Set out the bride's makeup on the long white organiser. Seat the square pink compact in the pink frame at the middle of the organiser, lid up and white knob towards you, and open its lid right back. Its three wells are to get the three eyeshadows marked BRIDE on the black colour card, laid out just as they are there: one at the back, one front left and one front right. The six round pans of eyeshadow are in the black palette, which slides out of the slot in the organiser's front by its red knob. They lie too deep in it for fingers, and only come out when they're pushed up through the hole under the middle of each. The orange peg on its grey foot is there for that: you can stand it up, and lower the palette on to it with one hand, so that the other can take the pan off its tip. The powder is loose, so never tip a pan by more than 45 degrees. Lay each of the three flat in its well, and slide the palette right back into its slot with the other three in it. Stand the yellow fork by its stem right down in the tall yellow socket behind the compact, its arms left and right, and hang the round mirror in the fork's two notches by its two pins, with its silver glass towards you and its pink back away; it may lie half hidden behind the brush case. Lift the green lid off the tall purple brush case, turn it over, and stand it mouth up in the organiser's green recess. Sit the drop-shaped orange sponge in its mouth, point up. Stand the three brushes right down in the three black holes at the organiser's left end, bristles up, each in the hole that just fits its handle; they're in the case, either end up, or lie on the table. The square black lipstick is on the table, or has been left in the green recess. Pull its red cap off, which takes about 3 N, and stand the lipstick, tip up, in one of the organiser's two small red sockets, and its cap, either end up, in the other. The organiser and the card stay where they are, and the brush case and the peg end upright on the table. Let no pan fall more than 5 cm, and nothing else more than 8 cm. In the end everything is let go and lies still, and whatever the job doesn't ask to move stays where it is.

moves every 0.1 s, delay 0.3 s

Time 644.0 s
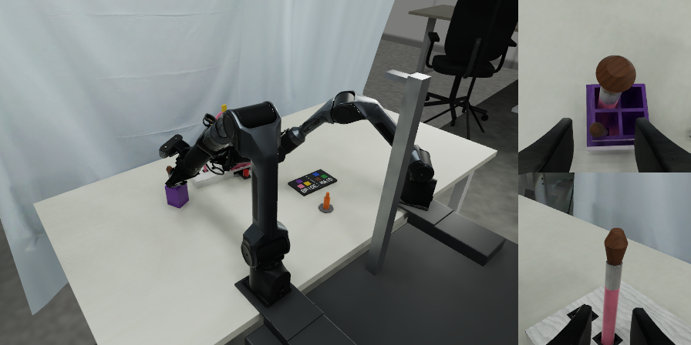C533 R461659514406525523523500597023 L440656475446576538549492587037

L497499499500498500463
L498499499500499500478
L499501498500499500494
L499500498499499500494
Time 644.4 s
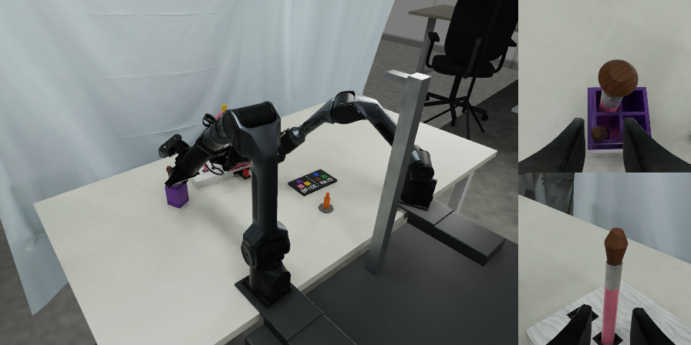C533 R461659514406525523523500597023 L439655475446575538548491587015

L499500498499499500494
hold
hold
hold
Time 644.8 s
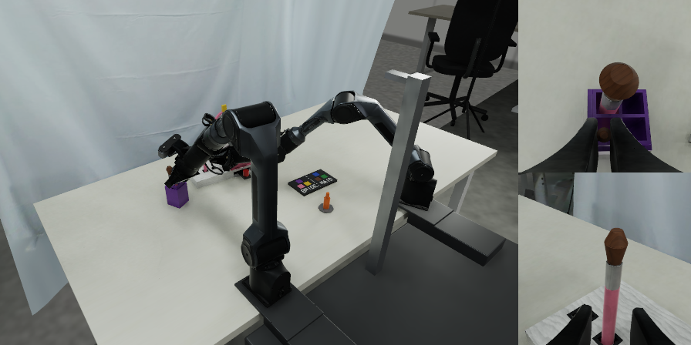C533 R461659514406525523523500597023 L439655475446575538548490587007

hold
R507489503501498502500 L501490498501499499494
R513477507502497504500 L502479495501497499494
R525462512502494507500 L502471494
R535450518502493509500 L503466494
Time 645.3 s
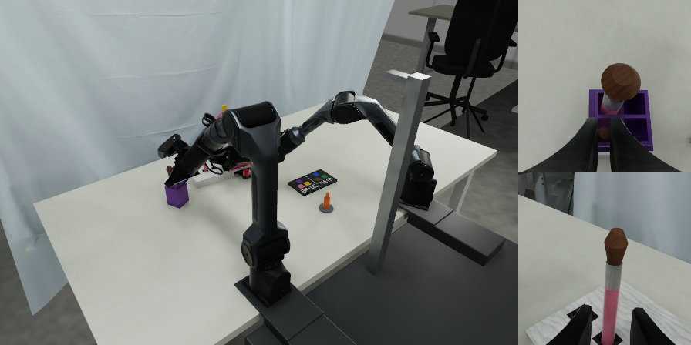C533 R461659513406525523523500597023 L439655475446576537547491588007

R547449519499489509500 L503467495500501501494
R554452516496485508500 L504468496
R555468511491481503500 L504470496
R554482508487479498500 L504472496
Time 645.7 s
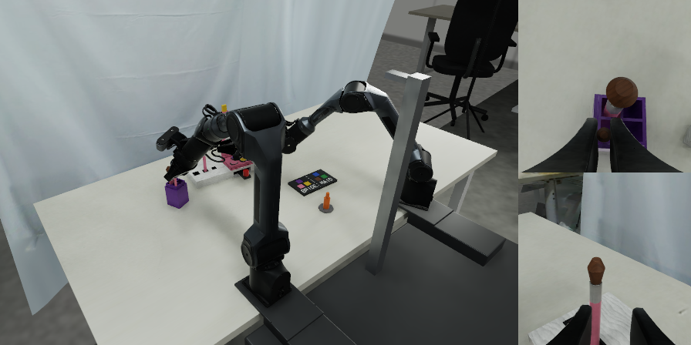C533 R470648517403519517517500599023 L439648473446576535544490589007

R550500509484480491500 L503474496
R547513512483481486500 L503475497
R540523519484487482500 L504475496
R533525526486491481500 L505475495
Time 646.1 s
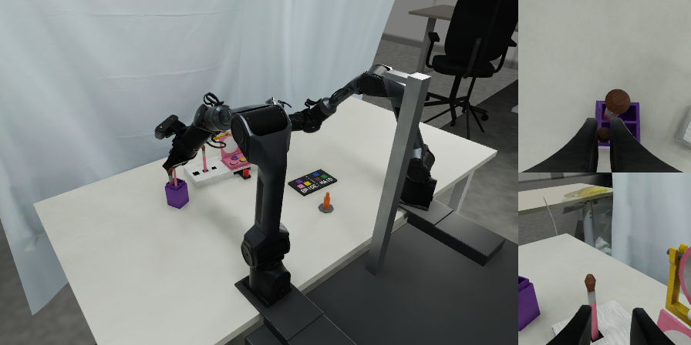C533 R487637522401515496498511599023 L440639472446577535545491589007

R523522526489496485500 L513479489500502501494
R517520524491499488500 L520483484499502500494
R509514515495500493500 L536491479495502497494
R504508509497501496500 L548500476491503494494
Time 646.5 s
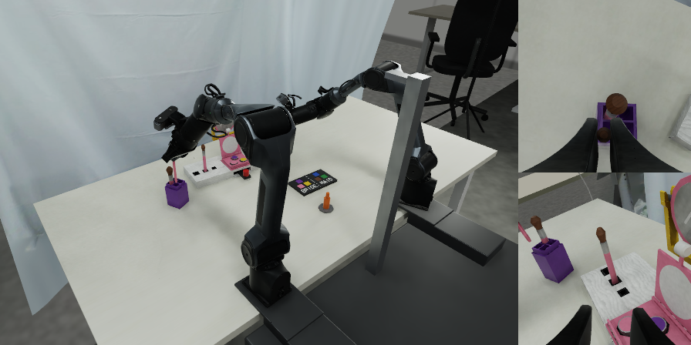C533 R500641528407529479488530594023 L441632470446577534545491589007

R501504505 L548501512491505493494
R500503504 L541497549492507494494
R500503505 L527498576496507496494
R500503505 L517502585497506497494
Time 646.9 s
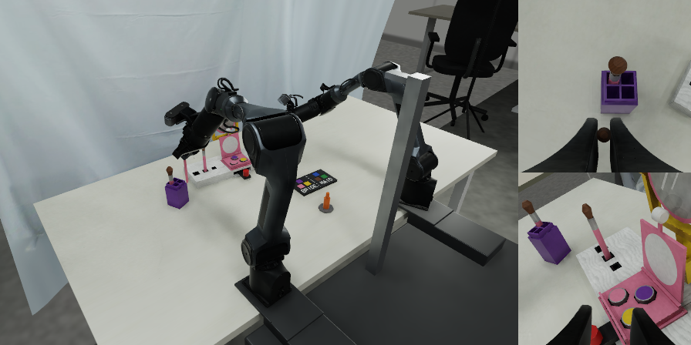C533 R503645532409535476490538592023 L452629465450581531548496588007

R500503504 L510513582498505497494
R500502503 L507520580498504498494
R500502503 L505526570499504498494
R500501502 L505529561499504499494
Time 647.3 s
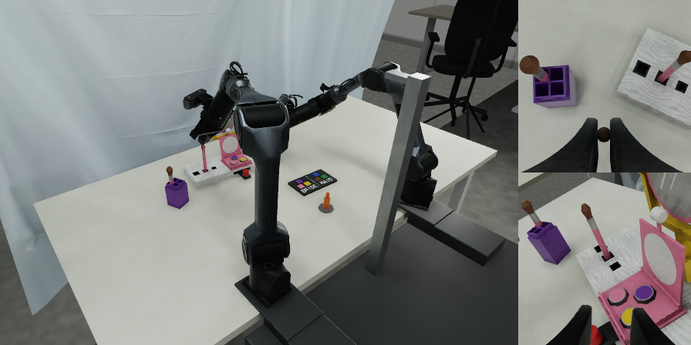C533 R503645532409535476490538592023 L460629489456585530554499584007

L504528546500503500494
L504524534501503500494
L503519519
L502514510501501501494
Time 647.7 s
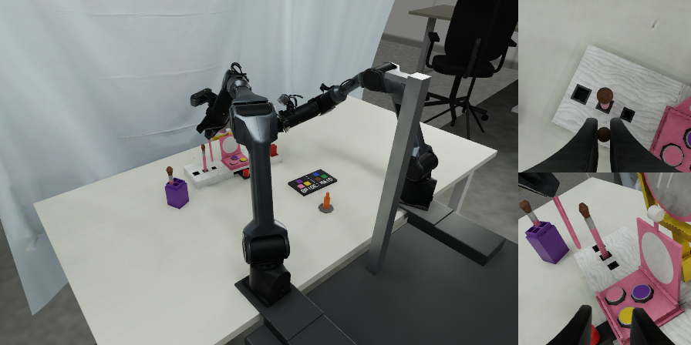C533 R503645533409535476491538592023 L461639512459586529557499582007

L502506506
L502503504
L501501504
L501500504
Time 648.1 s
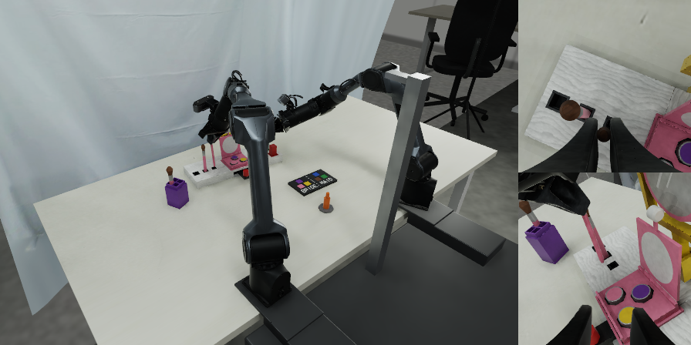C533 R503646533409535476491538592023 L461646517460587528558500581007

L501500504
L501499504
L501499503
hold
hold
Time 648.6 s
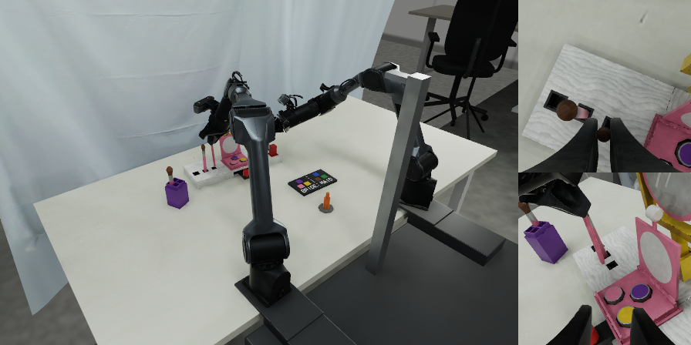C533 R503646533409535477491538592023 L461646518460587529558500581007

hold
hold
L500499501502501502494
L500499502504502503494
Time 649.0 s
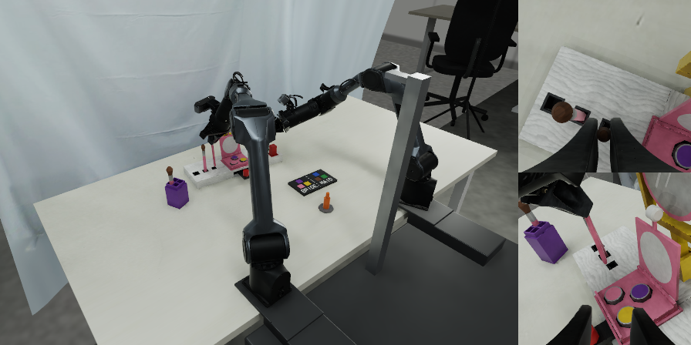C533 R503646533409535477491538592023 L462647518459586530559500581007

L501499501504501504494
L501496500505500503494
L500494500504499502494
L500493501
L500493501
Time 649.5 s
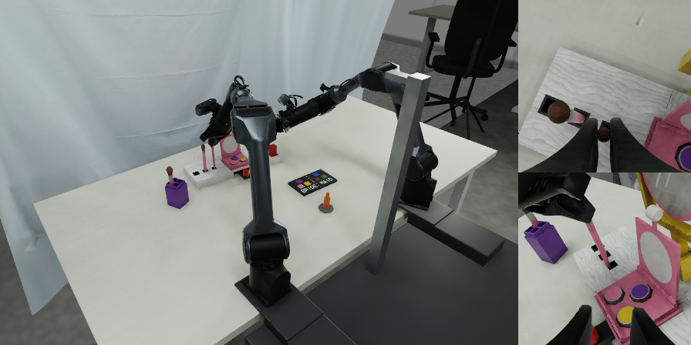C533 R503646533409535477491538592023 L462649518457585532560500580007

L500493500
L500494500
L499494500
L500497500
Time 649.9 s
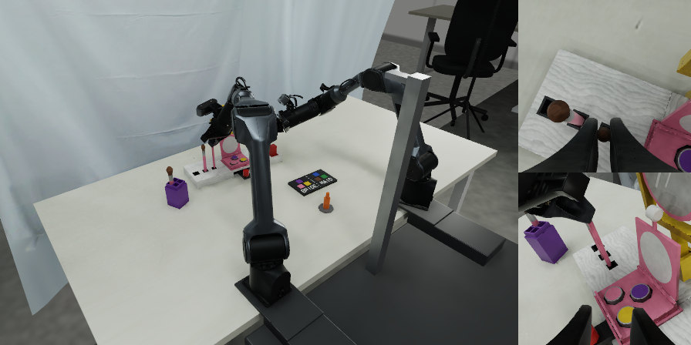C533 R503646533409535477491538592023 L462649518456584533559500581007

hold
hold
hold
hold
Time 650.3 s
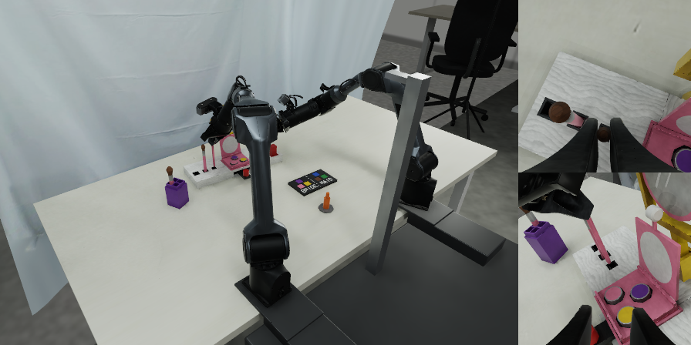C533 R503646533409535477491538592023 L462647518456583534559499581007

L500503500
L499506500
L499505500
L499506500
L499507500
L499509500
L500510500
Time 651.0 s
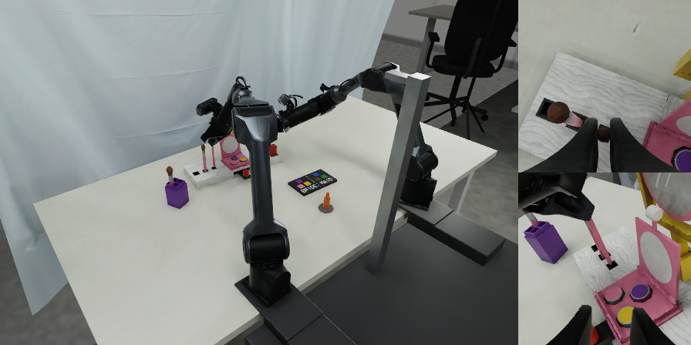C533 R503646533409535477491538592023 L462648518456583534559498581007

L499509499
L500508499
L500506499
L500506499
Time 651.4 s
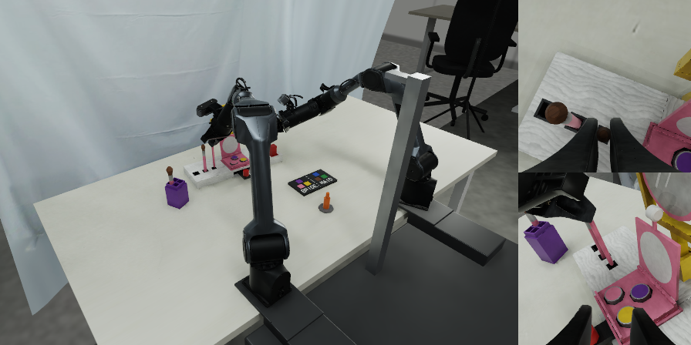C533 R503646533409535477491538592023 L462649519456583535559498581007

L500506500
L500505500
L500505500
L499504500
L500504500
L500503500
hold
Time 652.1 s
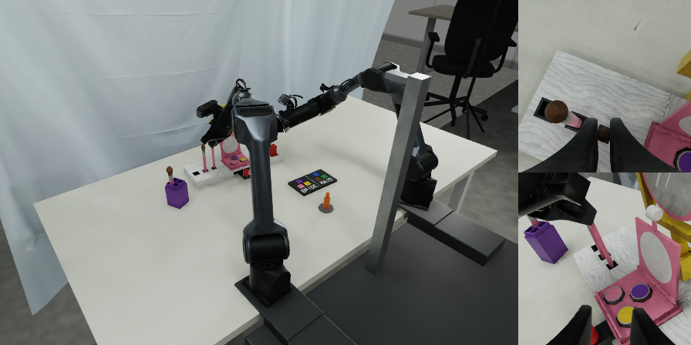C533 R503646533409535477491538592023 L462650518456583534559498581007

hold
hold
hold
L500503500
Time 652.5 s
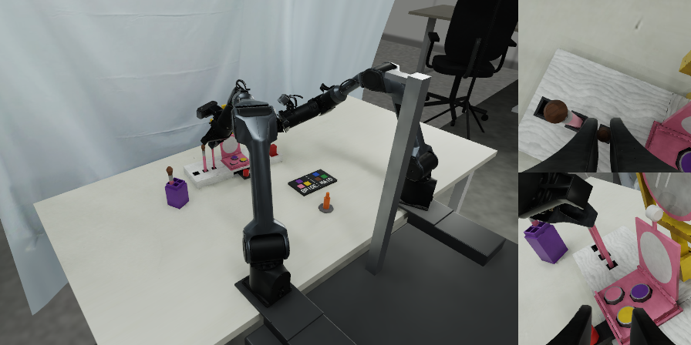C533 R503646533409535477491538592023 L462650518456583534559499581007

L500506501
L500506501
L500508501
L500509500
L500507500
L500507500
L500508500
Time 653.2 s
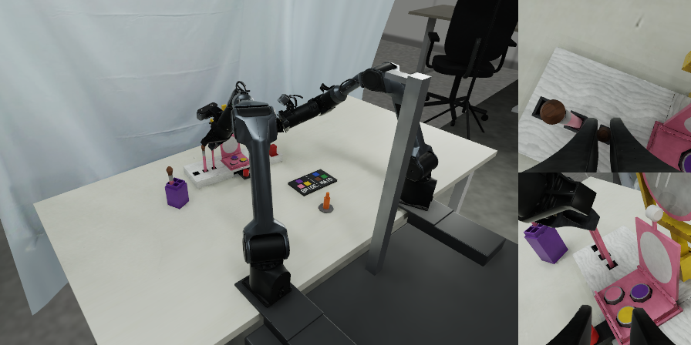C533 R503646533409535477491538592023 L462652519455583534559499580007

L501506500
L501504500
hold
hold
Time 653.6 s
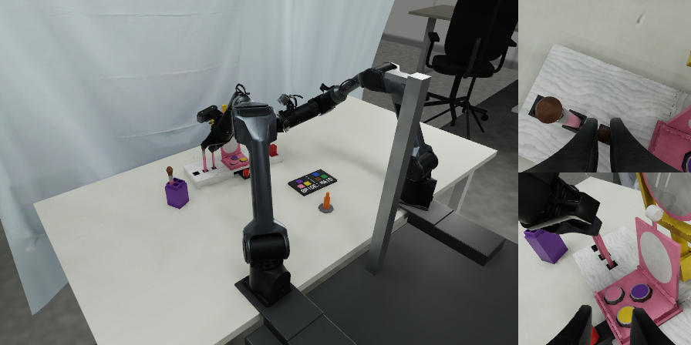C533 R503646533409535477491538592023 L462654519456583534559499580007

hold
L500500500500500500514
L500500500500500500514
L500500500500500500510
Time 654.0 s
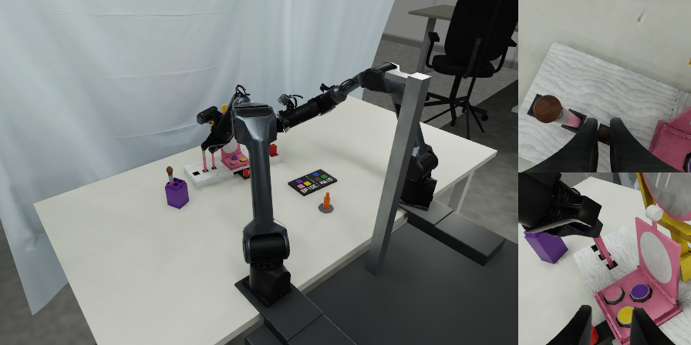C533 R503646533409535477491538592023 L462655518456583534559499581007

hold
L505487493
L510474485499499500500
L517464486507507498500
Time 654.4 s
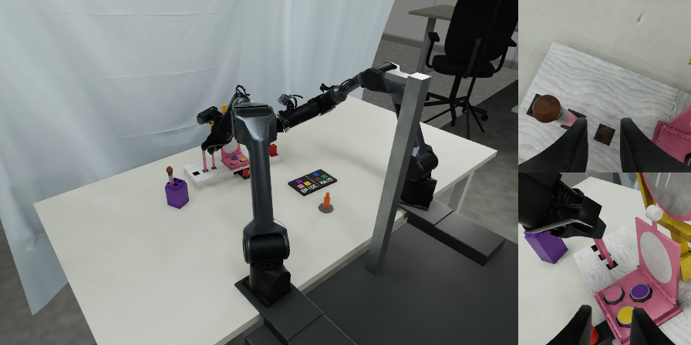C533 R503646533409535477491538592023 L462655519456583534559499581019

L521458489515515497500
L509475482521522499524
L496491474523525502524
L482502461524520507512
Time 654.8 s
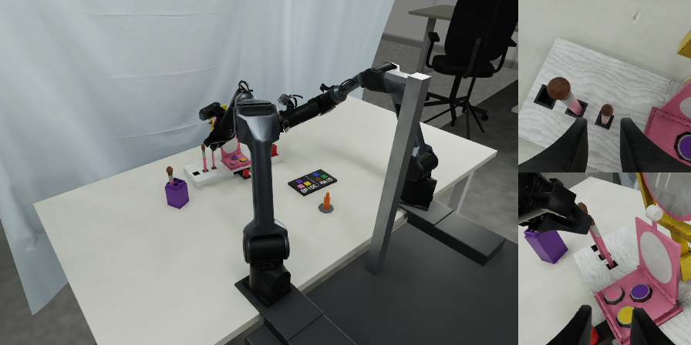C533 R503646533409535477491538592023 L466649515458582538562495578019

L478504454525515510500
L476499446526507515500
L474495441526503521500
L468491432523494527500
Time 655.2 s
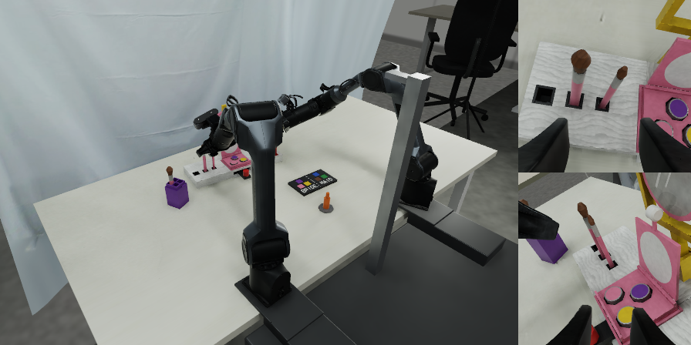C533 R503646533409535477491538592023 L465649504471570565579479558042

L465488426520488530500
L462491434512486529500
L459495443505484527500
L465497470501488520500
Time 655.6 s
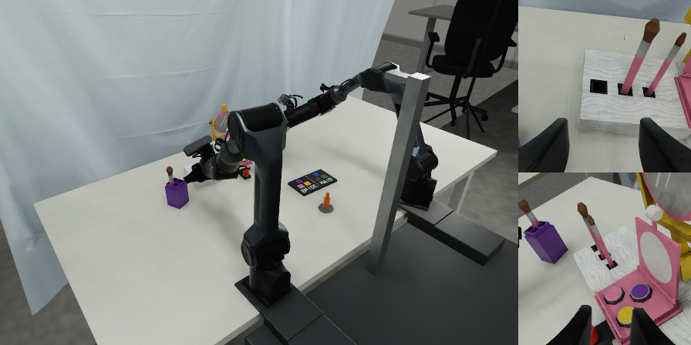C533 R503646533409535477491538592023 L458652483462546580584481551042

L471499490499492513500
L481499499499496507500
L488497500500498504500
L492496499501498502500
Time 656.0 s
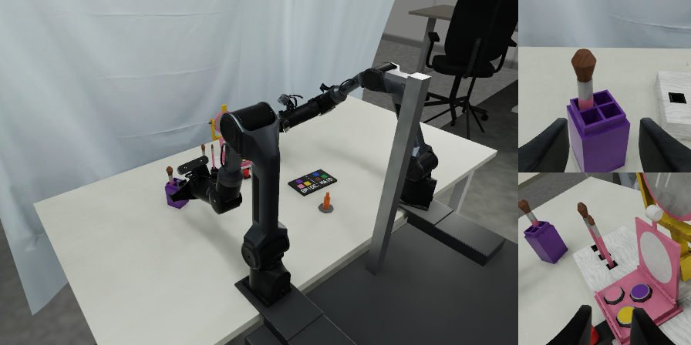C533 R503646533409535477491538592023 L447651467442529576579498561042

L494496500
L495496500
L495496501
L495496500
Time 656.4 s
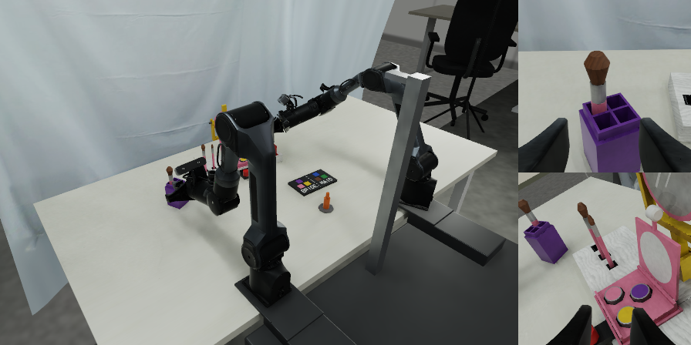C533 R503646533409535477491538592023 L445652467440527575578501562042

L496498500
L498499499
hold
hold
hold
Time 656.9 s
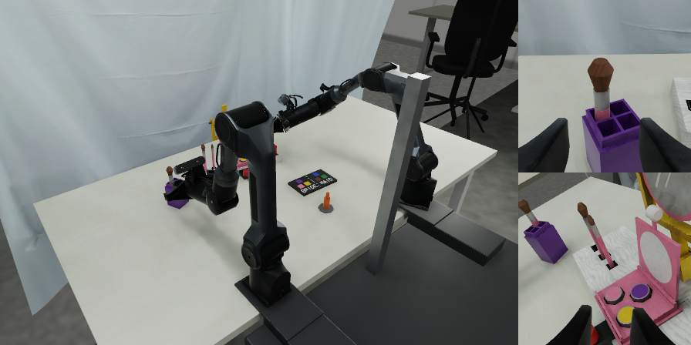C533 R503646533409535477491538592023 L444651468439526575578501563042

L494504507499500499500
L488509515498501497500
L483510520498500496500
L482510522499500496500
L487510518499501497500
L491509514499501497500
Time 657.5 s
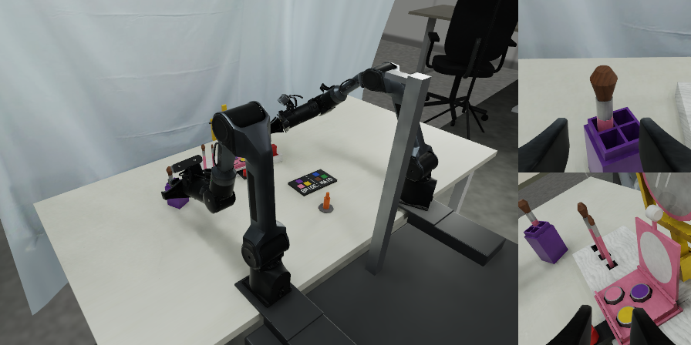C533 R503646533409535477491538592023 L441651470439526575578502563042

L495508510499501497500
L496507509
L499506506
L501505503
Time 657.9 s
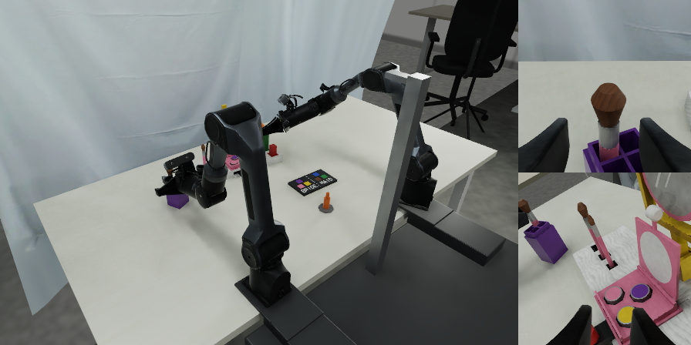C533 R503646533409535477491538592023 L435653476439527574577501564042

L503505501
L503505501
L503505501
L503505501
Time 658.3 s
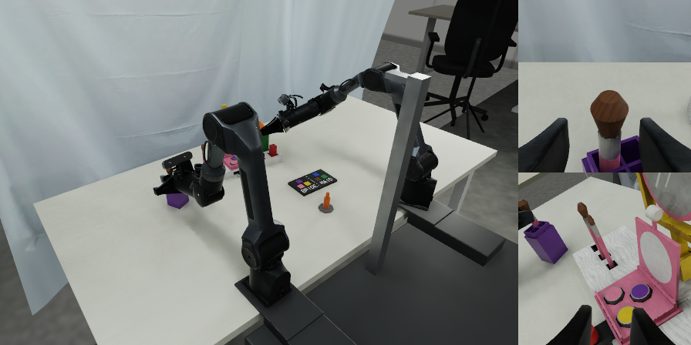C533 R503646533409535477491538592023 L434653478439527574577501564042

L502504501499501498464
L502503501499500499464
L501501501500500500478
L500500500500500500493
L500500500500500500493
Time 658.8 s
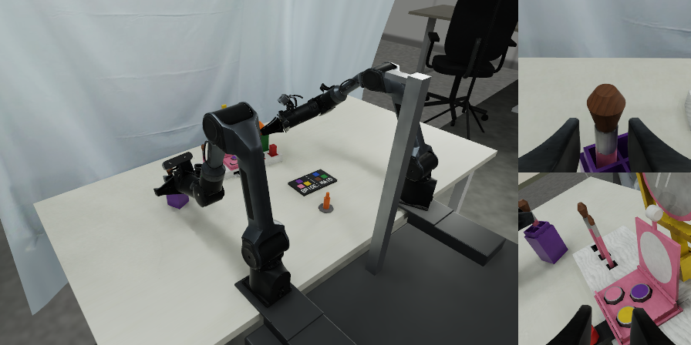C533 R503646533409535477491538592023 L435654478440528574578500563021

L500501500500500500493
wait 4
R492500496505501502500 L500489500499500500490
R484501493510502503500 L501477499498500499490
R474501479518500506500 L500466500
R467500465523497508500 L500458501501500501490
R472498463523495508500 L500463501
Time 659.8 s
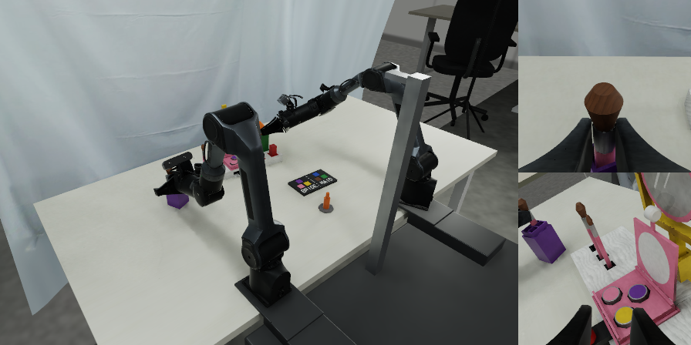C533 R503646533409536478491535593023 L435654478440530574578500563013

R479496467519494507500 L500470501
R488494481511497504500 L501477501
R495494493505499503500 L501479501
R499494499 L501479501
